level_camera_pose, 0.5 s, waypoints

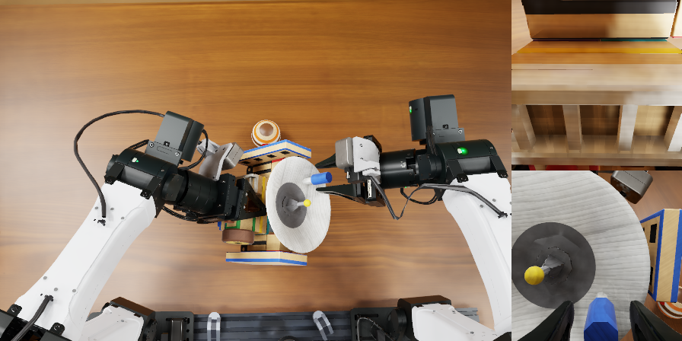R 110 677 207, -88 47 4, 2 -5 100, 38. L -16 727 162, 72 69 -11, 68 -73 -8, 63. Camera 903, 0 95 31, 100 0 0
R528669302412547504502495600038 L496682291572569489568427492063

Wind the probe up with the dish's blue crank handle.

R536665303412547505504496600039 L496682291572569489568427492053
